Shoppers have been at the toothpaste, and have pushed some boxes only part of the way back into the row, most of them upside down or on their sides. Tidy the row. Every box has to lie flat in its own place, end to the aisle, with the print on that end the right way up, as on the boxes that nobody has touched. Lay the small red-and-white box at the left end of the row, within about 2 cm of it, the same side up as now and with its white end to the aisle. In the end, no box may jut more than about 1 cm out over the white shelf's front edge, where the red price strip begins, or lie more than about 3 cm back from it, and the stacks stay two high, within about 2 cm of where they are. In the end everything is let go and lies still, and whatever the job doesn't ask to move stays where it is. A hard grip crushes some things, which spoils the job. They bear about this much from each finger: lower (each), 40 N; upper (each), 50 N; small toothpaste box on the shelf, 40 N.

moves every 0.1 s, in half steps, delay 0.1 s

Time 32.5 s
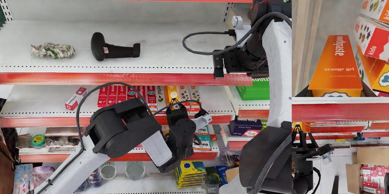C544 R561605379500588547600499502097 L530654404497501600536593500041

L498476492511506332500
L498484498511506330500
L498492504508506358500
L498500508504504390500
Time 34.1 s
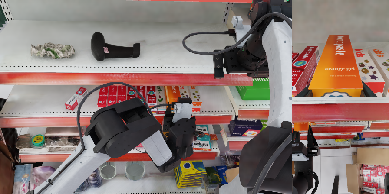C544 R561605379500588547600499502097 L529656405499497600600500501041

L500496500
L500496500
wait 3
L500510508
L501520516
L501538516498500500500
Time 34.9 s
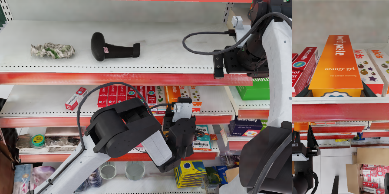C544 R561605379500588547600499502097 L529656406499496600600499501041

L499554510
L500550504
L500540500496500502500
L500526500
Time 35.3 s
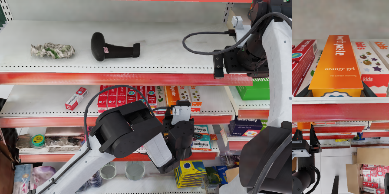C544 R561605379500588547600499502097 L529663407499498600600500501041

L502518502
L500516502
L498516500
L498514500
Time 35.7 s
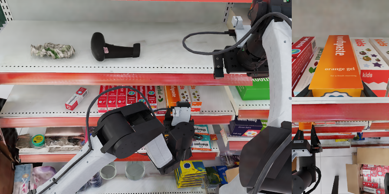C544 R561605379500588547600499502097 L529664407499498600600499501041

L498514500
L498514500
L498512500
L498506500
hold
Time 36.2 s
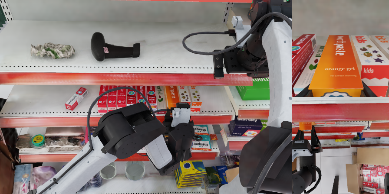C544 R561605379500588547600499502097 L529665407498499600600500502041

hold
hold
L500500500500500500527
L500500500500500500527
L500500500500500500515
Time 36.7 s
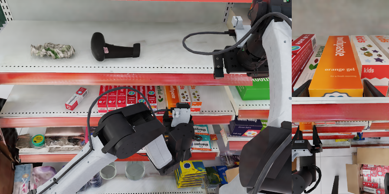C544 R561605379500588547600499502097 L529665407498499600600499502067

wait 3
L499494482
L498488466
L497496444
L496498428500500498500
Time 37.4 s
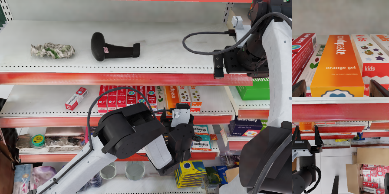C544 R561605379500588547600499502097 L528667406498499600600501502067

L503500444500500498493
L502504472500500500493
L494498492500498498486
L494496494500498498486
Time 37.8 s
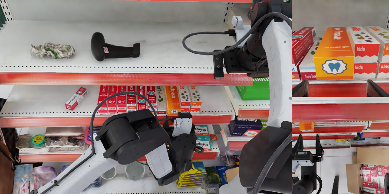C544 R561605379500588547600499502097 L530668399501499600600500499056

L494498494500498500486
L494498494500498500486
L494498494500498500486
L494498494500498500486
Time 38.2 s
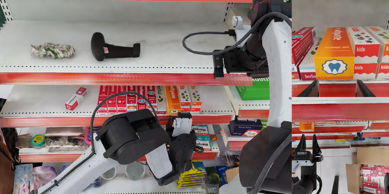C544 R561605379500588547600499502097 L530668399500499600600500500034

L494498494500498500486
L494498494500498500486
L496498496500500500486
L498496498500500500489
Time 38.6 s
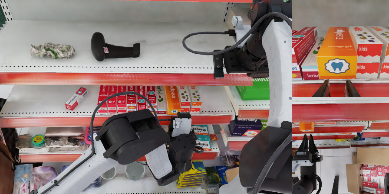C544 R561605380500588547600499502097 L529669399499500600600501501012

L500494498500500500495
L500494498
L500492500
L502492502
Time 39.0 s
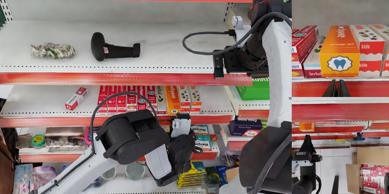C544 R561605380500588547600499502097 L528669399499500600600501501004

L502492500
L501490514
L500488528
L504486536
L503484548
L509480553502502494500
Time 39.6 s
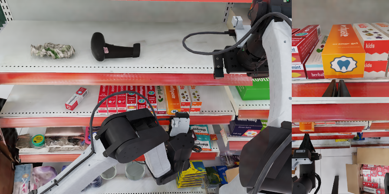C544 R561605380500588547600499502097 L527669402497501600600502503004

L513482551502504494500
L516486543502506496500
L514490537502506496500
L515494527502506498500
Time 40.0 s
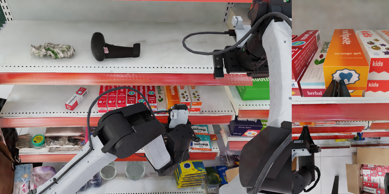C544 R561605380500588547600499502097 L527667408497500600600501503004

L513498523
L513500517
L511502515
L511504513
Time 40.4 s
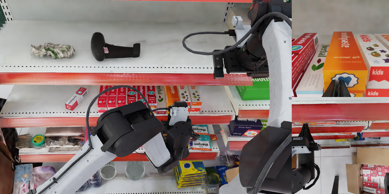C544 R561605380500588547600499502097 L527666409498500600600500502004

L509504513
L509504513
L507508510
L504512506
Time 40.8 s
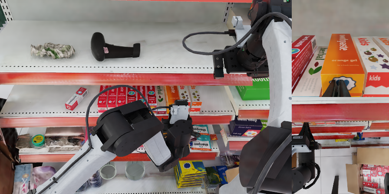C544 R561605380500588547600499502097 L528665411499499600600498501004

L502516502
L500518498
L498516498
L498512498
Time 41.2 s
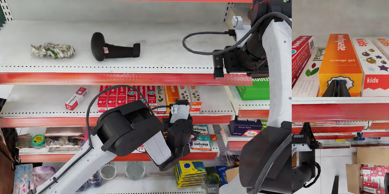C544 R561605380500588547600499502097 L529666411500499600600499500004

L498506498
hold
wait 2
L500494472500498508500
L501488446499498514500
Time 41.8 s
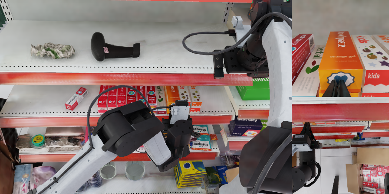C544 R561605380500588547600499502097 L528666411500499600600500500004

L491480413496498534505
L488462383495498548505
L472444400498498564513
L454434431500498576511
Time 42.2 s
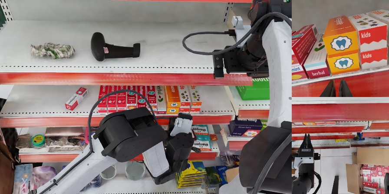C544 R561605380500588547600499502097 L527669396502504600597526497013

L434450460499496590516
L425466476497496596512
L425472482496498600517
L425470486496500602512
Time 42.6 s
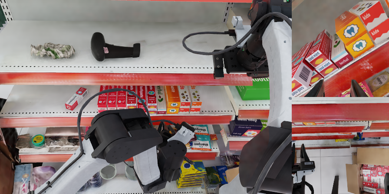C544 R561605380500588547600499502097 L517667390500508600572569494034

L427468488496502602517
L431468486494504602512
L438482499495506596514
L441496511495508588509
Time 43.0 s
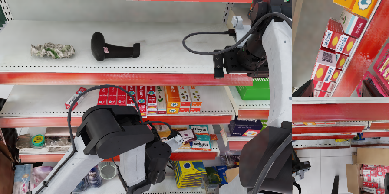C544 R561605380500588547600499502097 L507667388496511599532594490053

L463504520499508560505
L481512521498506536500
L498514508499506520500
L502506502500504508500
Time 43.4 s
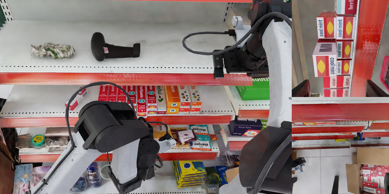C544 R561605380500588547600499502097 L501668392494512599503599488059

L504494500
L504490502
L504490502
L502488502
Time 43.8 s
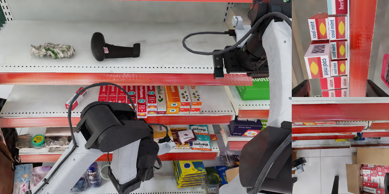C544 R561605380500588547600499502097 L501670392495513599499599487059

L502490500
L502490500
L500492500
L500494500
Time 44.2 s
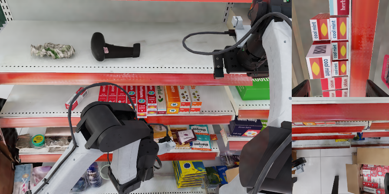C544 R561605380500588547600499502097 L501669392496512599499599488059

L500494500
L500494500
L500494500
L500494500
L500494500
L500494500
L500496500
L500494500
L500496500
L500496500
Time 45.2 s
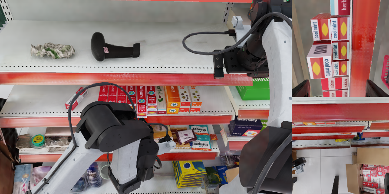C544 R561605380500588547600499502097 L501669392496512599500599488059

hold
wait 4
L501490520502502500500
L502482540504504500500
L503476556506504500500
